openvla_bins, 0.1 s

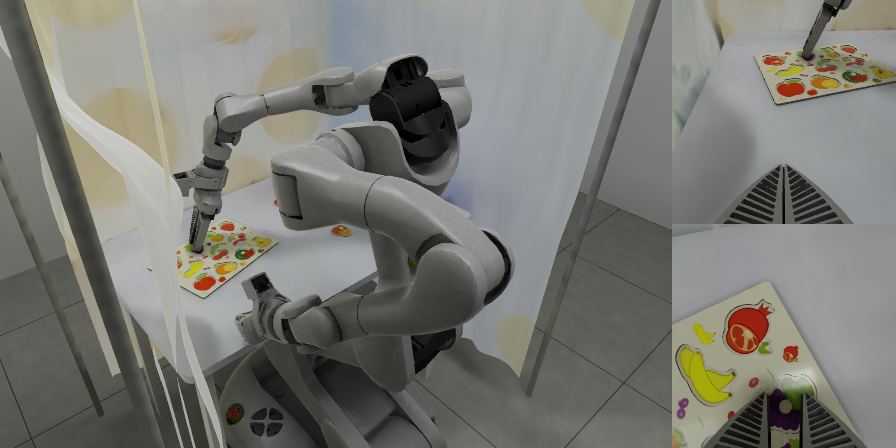R -392 52 1462, -30 86 40, -46 -50 73, 28. L -211 211 1168, -49 14 86, 79 -35 51, 0. Base. Camera 895, 0 -83 -56

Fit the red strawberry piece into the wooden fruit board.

127 123 126 129 128 128 62 128 128 128 128 128 128 0 128 128 128
